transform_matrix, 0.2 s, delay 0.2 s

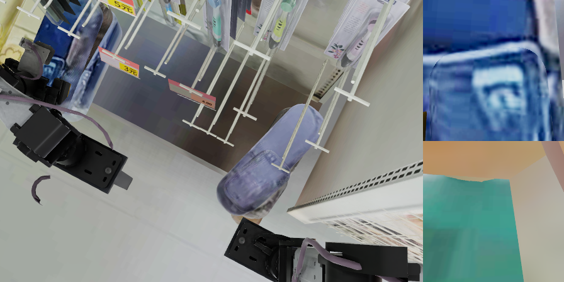R 267 -514 797, 83 -2 -56, -4 -100 -2, 94. L 130 449 274, 47 3 -88, 8 -100 1, 93. Camera -11 -84 1477, 16 8 -98, 46 -89 0
right matrix: 0.560 -0.043 0.827 0.267 -0.044 -0.999 -0.022 -0.514 0.827 -0.024 -0.562 0.797; gripper: 0.094
left matrix: 0.880 0.079 0.467 0.130 0.074 -0.997 0.030 0.449 0.468 0.008 -0.884 0.274; gripper: 0.093

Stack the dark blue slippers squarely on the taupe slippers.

right matrix: 0.560 -0.043 0.827 0.267 -0.044 -0.999 -0.022 -0.514 0.827 -0.024 -0.561 0.797
left matrix: 0.889 0.013 0.458 0.070 0.024 -1.000 -0.019 0.431 0.457 0.028 -0.889 0.272; gripper: 0.094
